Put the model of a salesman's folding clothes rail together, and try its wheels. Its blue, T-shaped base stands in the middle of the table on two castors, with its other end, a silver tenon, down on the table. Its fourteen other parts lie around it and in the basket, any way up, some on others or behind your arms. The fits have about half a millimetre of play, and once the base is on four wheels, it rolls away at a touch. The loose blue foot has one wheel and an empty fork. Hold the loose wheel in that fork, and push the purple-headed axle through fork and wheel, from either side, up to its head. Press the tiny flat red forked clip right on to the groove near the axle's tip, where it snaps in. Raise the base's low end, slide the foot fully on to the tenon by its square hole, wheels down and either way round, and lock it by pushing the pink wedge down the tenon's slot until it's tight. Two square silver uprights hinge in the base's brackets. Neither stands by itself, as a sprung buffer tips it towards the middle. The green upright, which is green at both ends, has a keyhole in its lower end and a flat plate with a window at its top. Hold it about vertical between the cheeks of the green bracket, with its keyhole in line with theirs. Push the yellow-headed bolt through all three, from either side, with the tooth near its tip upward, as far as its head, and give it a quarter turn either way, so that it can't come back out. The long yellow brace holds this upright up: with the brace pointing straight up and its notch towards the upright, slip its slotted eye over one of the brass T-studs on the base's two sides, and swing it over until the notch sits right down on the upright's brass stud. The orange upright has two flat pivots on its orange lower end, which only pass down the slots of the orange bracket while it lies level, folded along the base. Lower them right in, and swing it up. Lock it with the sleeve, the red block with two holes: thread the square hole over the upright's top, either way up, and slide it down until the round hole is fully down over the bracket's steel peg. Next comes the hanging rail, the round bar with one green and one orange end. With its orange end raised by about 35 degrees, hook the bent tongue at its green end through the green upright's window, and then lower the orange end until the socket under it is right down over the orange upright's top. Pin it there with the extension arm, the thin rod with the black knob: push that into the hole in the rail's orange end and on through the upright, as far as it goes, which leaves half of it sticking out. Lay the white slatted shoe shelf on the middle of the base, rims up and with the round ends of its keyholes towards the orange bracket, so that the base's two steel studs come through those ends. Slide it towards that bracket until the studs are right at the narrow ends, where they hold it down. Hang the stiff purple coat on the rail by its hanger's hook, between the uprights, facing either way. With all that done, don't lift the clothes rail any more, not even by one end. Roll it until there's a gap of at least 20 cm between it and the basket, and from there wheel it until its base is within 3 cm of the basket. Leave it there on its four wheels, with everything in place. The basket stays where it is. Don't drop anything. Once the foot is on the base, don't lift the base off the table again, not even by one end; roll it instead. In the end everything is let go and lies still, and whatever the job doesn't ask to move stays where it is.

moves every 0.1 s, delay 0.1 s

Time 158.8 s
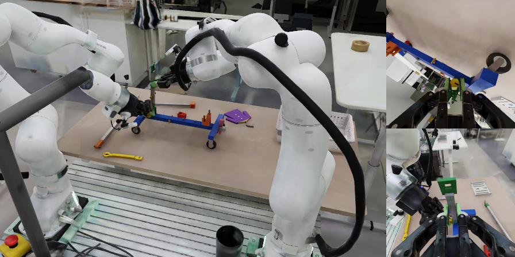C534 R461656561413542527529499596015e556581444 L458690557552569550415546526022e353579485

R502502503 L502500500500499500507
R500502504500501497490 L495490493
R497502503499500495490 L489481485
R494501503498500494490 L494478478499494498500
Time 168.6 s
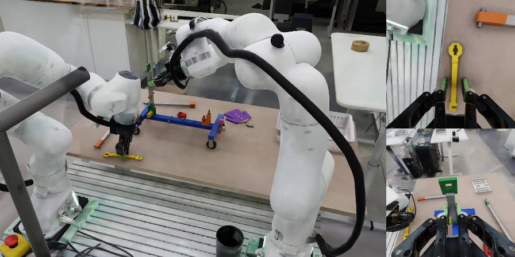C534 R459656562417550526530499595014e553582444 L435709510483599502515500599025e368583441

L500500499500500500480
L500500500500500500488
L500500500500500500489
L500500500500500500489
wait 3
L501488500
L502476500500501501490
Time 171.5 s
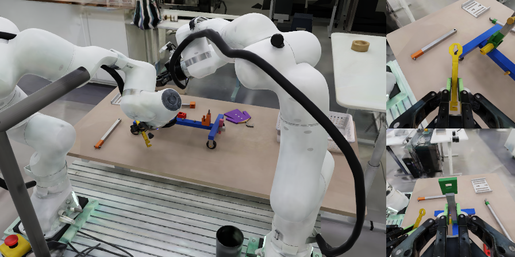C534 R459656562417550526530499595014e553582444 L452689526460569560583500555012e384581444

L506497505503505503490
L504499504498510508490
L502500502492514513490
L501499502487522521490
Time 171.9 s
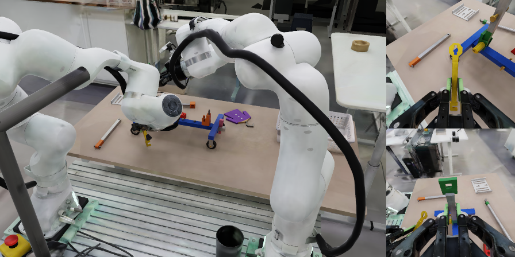C534 R459656562417550526530499595014e553582444 L454688527461566565589509544012e385581445

L501498501484529528490
L501499501483530529490
L501499501483530529490
L501499502483530530490
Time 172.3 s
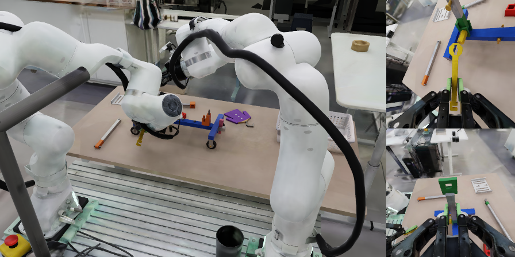C534 R459656562417550526530499595014e553582444 L454688528462566565586552498012e384578451

L501499501483530530490
L502499501482530530490
L501498502482530529490
L501498502491517516490
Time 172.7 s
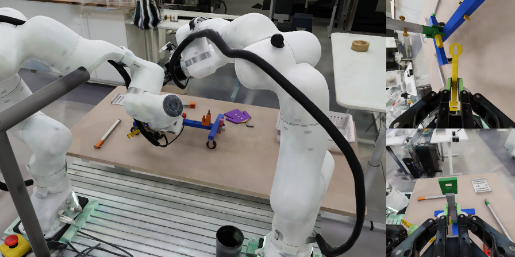C534 R459656562417550526530499595014e553582444 L454688528461566565542575449012e384577457

L501499501498504503490
hold
hold
L501500501493514513490
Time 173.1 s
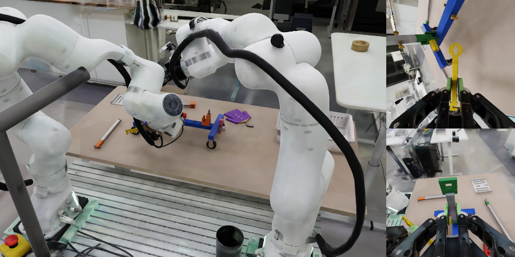C534 R459656562417550526530499595014e553582444 L454688528462566565531575442012e383577458

L501500501485527526490
L500500501483530530490
L500499502483530530490
L501499501483530529490
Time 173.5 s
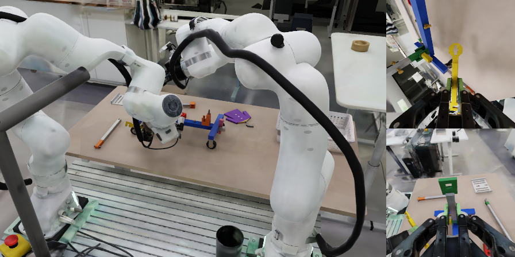C534 R459656562417550526530499595014e553582444 L454688528462566565478562425012e383576460

L501499501482530529490
L500499501486523523490
L500499501491517517490
L505497504498513511490
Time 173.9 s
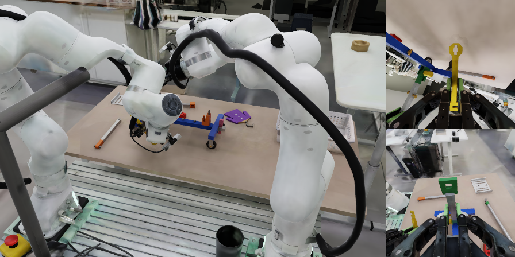C534 R459656562417550526530499595014e553582444 L454688528462566565432527432012e383576463

L508495507504511506490
L510494510507512505490
L511493510508514506490
L512493511509515506490
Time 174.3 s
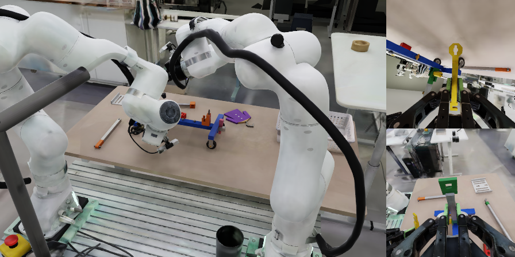C534 R459656562417550526530499595014e553582444 L457685530468559574418521447012e383576463

L512493511509515506490
L512494510508515506490
L512493511508515505490
L512492511508515505490
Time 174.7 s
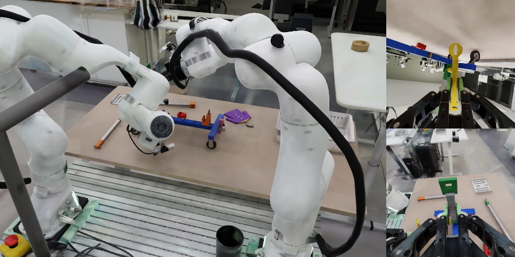C534 R459656562417550526530499595014e553582444 L462682534480546587407518469012e383576462

L511492511508515505490
L512493511508515505490
L512493511508515505490
L512493511508515504490
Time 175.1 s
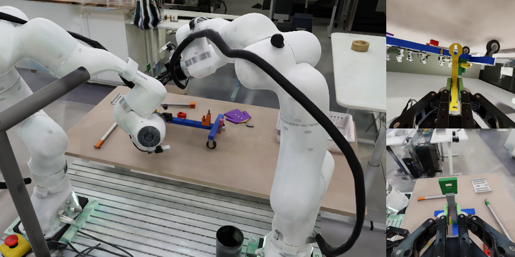C534 R459656562417550526530499595014e553582444 L466679539497534594401512492012e381576460

L512492510508515504490
L511492510508516504490
L511493510508516504490
L511497513507514503490
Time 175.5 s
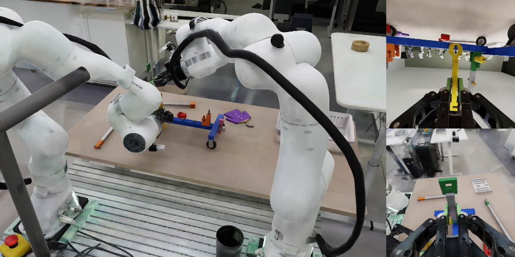C534 R459656562417550526530499595014e553582444 L471676542516523596401505516012e380577458

L510501513506511502490
L509503511504508502490
L505505508501504501490
L503504506
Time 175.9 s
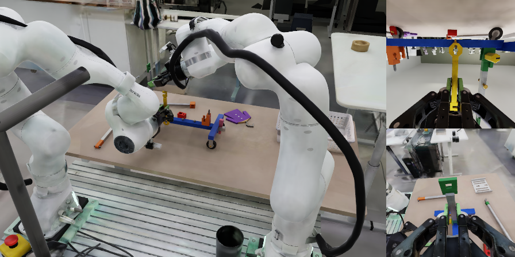C534 R459656562417550526530499595014e553582444 L475676547529517594404499529012e381576459

L503505505
L504506506
L503506506
L503506506
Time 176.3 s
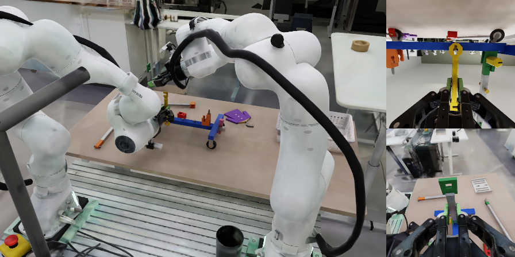C534 R459656562417550526530499595014e553582444 L475678549529517594405499530012e384576461

L503503503
L502501501
hold
hold
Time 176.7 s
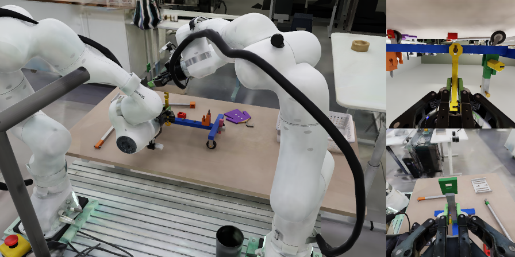C534 R459656562417550526530499595014e553582444 L476679550529517594405499530012e386576464

hold
L501500502
L502501505501500500490
L502501506
L503502505
L502500505
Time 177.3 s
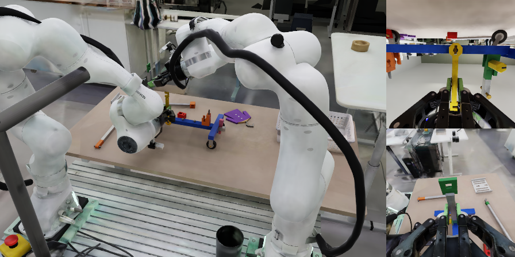C534 R459656562417550526530499595014e553582444 L476679552529516594404499530012e387576465

L502500505
L502500506
L503500506
L502500504
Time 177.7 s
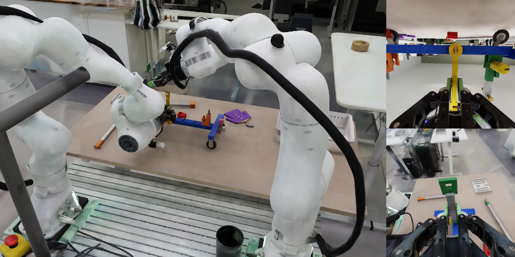C534 R459656562417550526530499595014e553582444 L477679553529516594405499530012e388576466

L501500502
hold
hold
L497500502499500495490
L495500503497499490490
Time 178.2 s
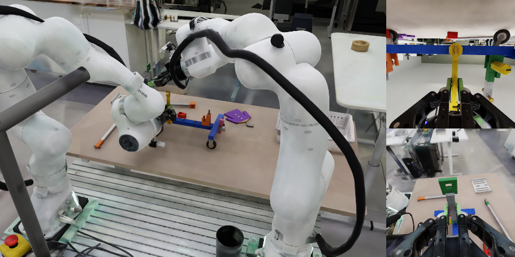C534 R459656562417550527530499595014e554582444 L477679554529516594404501530012e388576467

L495500501498500493490
L495500501498500493490
L494500501497500490490
L496500501498501493490
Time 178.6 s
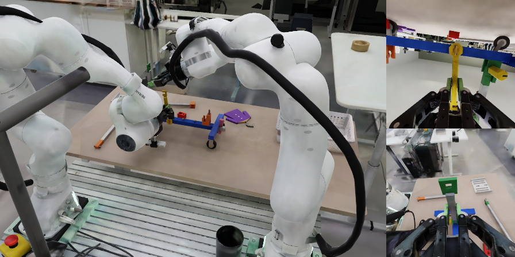C534 R459656562417550527530499595014e553582444 L475679555530516594405514528012e387576466

L496501501498501494490
L494501501497500490490
L495501501498500493490
L496501501498500493490
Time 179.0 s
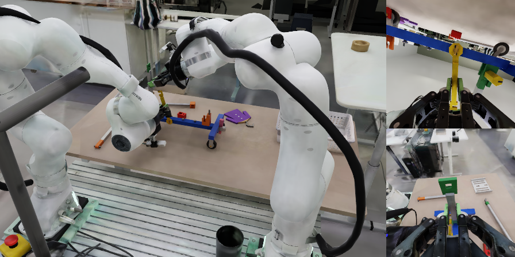C534 R459656562417550526530499595014e553582444 L473680555533515593408526528012e386576465

L495501501497500490490
L496501501498501493490
L495501501498500493490
L494502501497500491490
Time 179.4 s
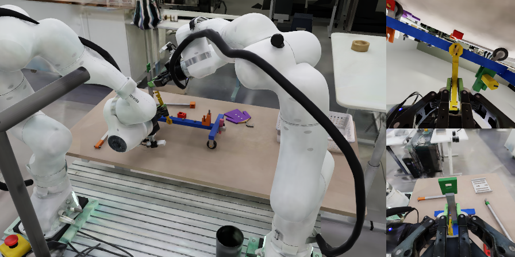C534 R459656562417550526530499595014e554582444 L471680556534514593411537527012e385576464

L496502501498500494490
L496502500498500494490
L495502501498500491490
L495502501498500492490
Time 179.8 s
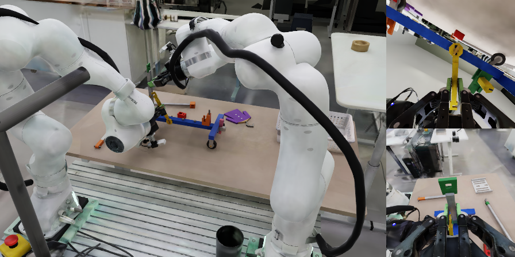C534 R459656562417550526530499595014e553582444 L469681556536514592416548525012e385576464

L496502501498500494490
L498502501498500494490
L497502501498500494490
L497502500499500494490
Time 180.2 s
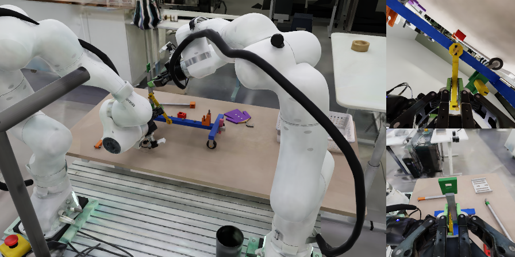C534 R459656562417550526530499595014e553582444 L468682557537513592421557524012e385576465

L497502500498500494490
L498501500499501496490
hold
hold
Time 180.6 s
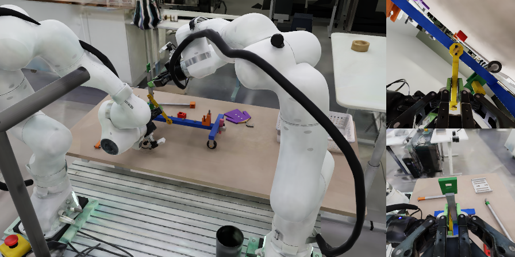C534 R459656562417550526530499595014e553582444 L467683557538512592425562523012e386575465

hold
hold
R500500501500500500524 L499500500500499500514
R500500501500500500524 L499500500500499500509
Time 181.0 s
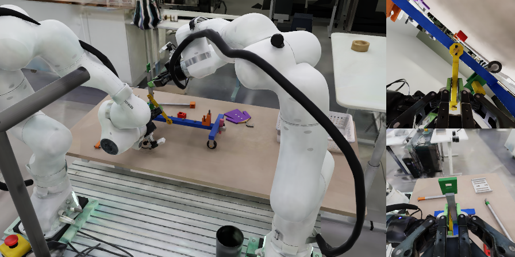C534 R459656562417550526530499595014e553582444 L467683557539512592425562523012e385575465

R500500501500500500523 L499500500500499500509
R500502499500500500516
R511497496500500500507 L496498489
R521490494 L491496478
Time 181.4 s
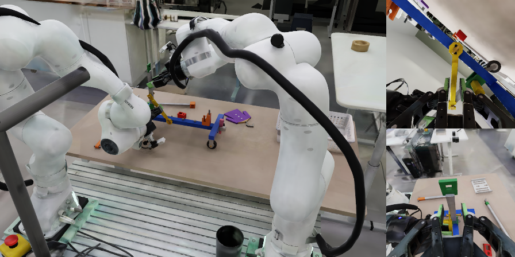C534 R459656562417550527530499595038e554582444 L466683557538512592425562522021e384576463

R525497498499500497500 L487483480498500500500
R520510502497501495500 L486471491496499500500
R512518506497502494500 L488471500495498501500
R509516507498502494500 L490473501495498501500
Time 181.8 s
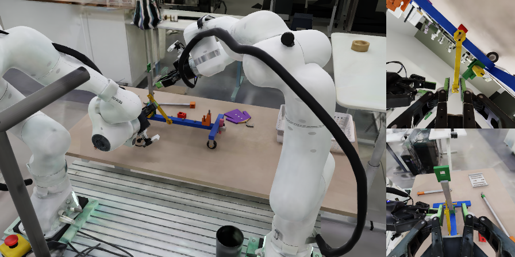C534 R468657562420553527531500595038e558580443 L462674551537515592425563520021e370580449

R511514508498502494500 L489473503494497501500
R511518509498502494500 L489467505493498501500
R510519510498502494500 L489466505493498501500
R510517510497502494500 L487470506493497501500e489523470
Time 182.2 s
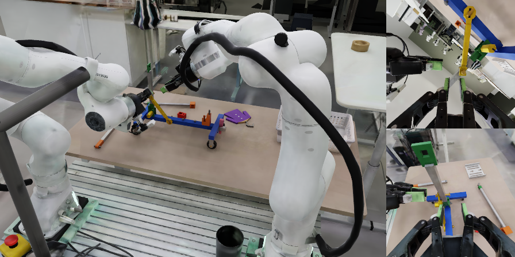C534 R472664565425561527534500594038e556582445 L457662552534522591425564513021e357589436

R511517510497502494500 L488470506493497502500e496522471
R513521511497502493500 L483472508489497502500
R515525512497503492500 L477477510484495501500
R509516508498502495500 L484487507488496501500
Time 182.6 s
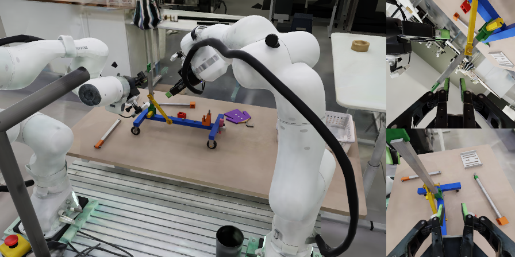C534 R478672569432568527537500593038e553584448 L451650555529533590424564501021e353597426

R509515509498502495500 L484494504487496502500e460503523
R513519511497503493500 L481499506484495502500
R517529514496503491500 L478500508481495502500
R514529514496503491500 L479500509482495502500
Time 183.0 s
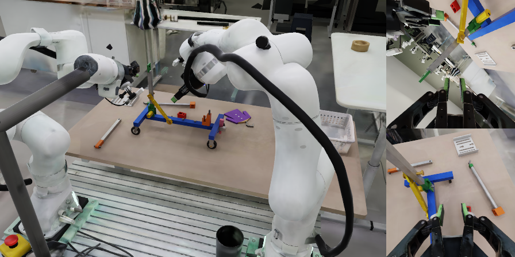C534 R483681573440575527541500591038e549586452 L443647558523552582424562482021e340598433

R515525514496503491500 L477504509482494502500
R516524513497503492500 L477507509483494502500
R509514508498502495500 L487505506489497502500
R507512507498501496500 L490506505492498501500e494497514
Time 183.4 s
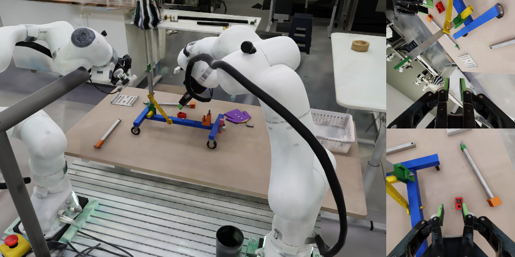C534 R489692578450583525544500590038e544591457 L433649562515570570425554462021e333598441

R507511507498501496500 L487510506492497501500e495498512
R510515507498502495500 L485510507491498501500
R506510505499501496500 L492505504494499501500
R501502502 L493505503495499501500
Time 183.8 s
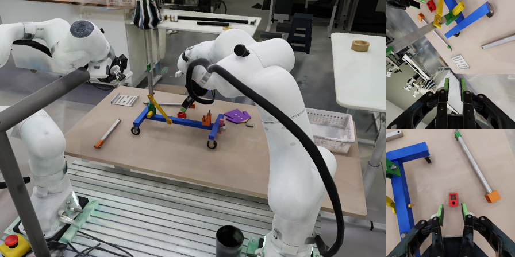C534 R493697581455586524546499589038e542594459 L428652564512577562426549454021e331597445

L493505503496499500500
L494505504496499500500
L495504503497499501500
L495504503496499501500
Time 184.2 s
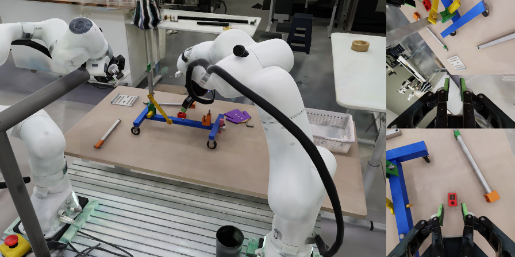C534 R493697581456587524546499589038e541594460 L425654565511580559427547450021e331597446

L494504503496499501500
L494504503497500500500
L498503501e497500506
Le497500506
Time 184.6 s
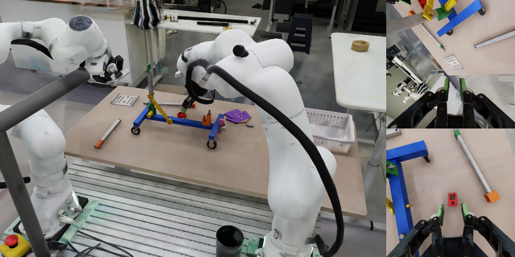C534 R493697581456587524546499589038e541594460 L423655566510582556427544447021e331596447

hold
hold
hold
hold
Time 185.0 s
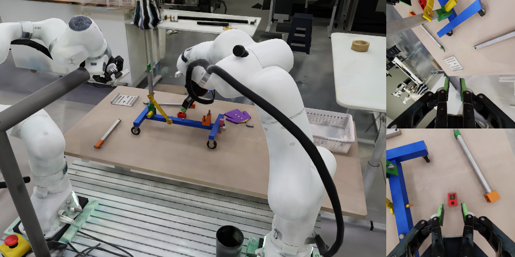C534 R493697581456587524546499589038e541595460 L423655566510583555427544448021e330597448

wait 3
R497509502
R494516503
R494514504
R495510504
R496506503
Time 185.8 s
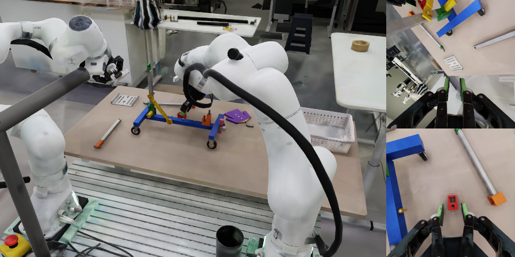C534 R491702582457587524546499589038e539598462 L423655566510583555427544448021e330597448

R496510502
R496509502
R497504502
R498503502
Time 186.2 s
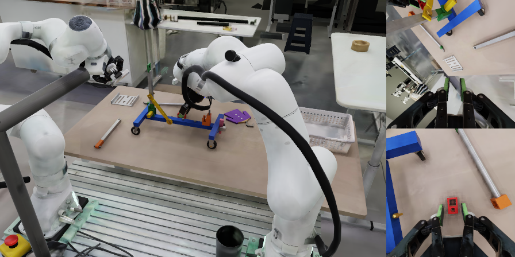C534 R490706583457587523546499589038e537599463 L423655566510583555427544448021e330597448

R497505502
R496508502
R496506503
R498502502
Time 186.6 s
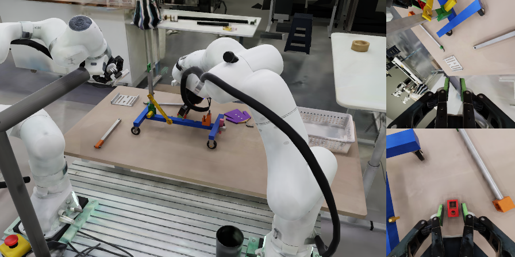C534 R489708583457587523546499589038e537601464 L423655566510583555427544448021e330597448

hold
hold
hold
hold
hold
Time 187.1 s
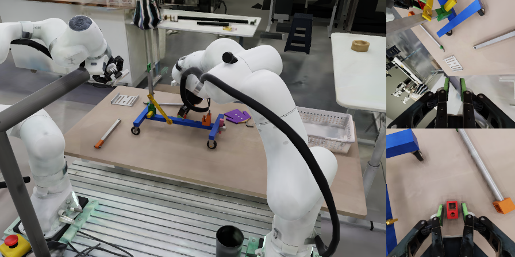C534 R488708584457587524546499589038e536601465 L423655566510583555427544447021e330597448

hold
R500500499500500501462
R500500500500500501462
R501500500500500500464
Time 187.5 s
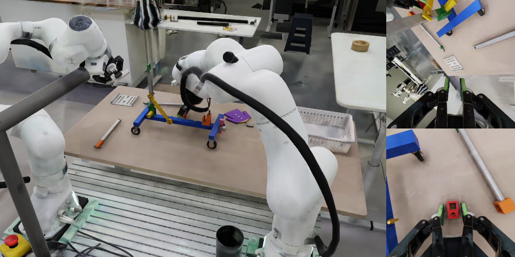C534 R488708583456587524546499589031e537601465 L423655566510583555427544447021e330597448

R500500500500500500474
R500500500500500500477
R500500500500501500477
R500500500500501500477
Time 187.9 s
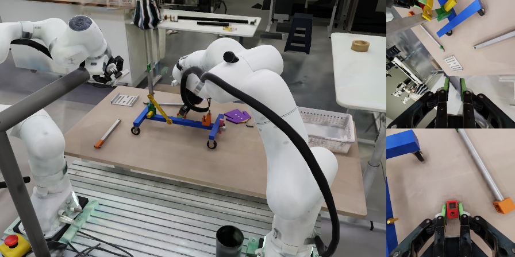C534 R488708584456586524546499589023e537601465 L423655566510583555427544447021e330597448

hold
hold
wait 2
R501489500
R502477500
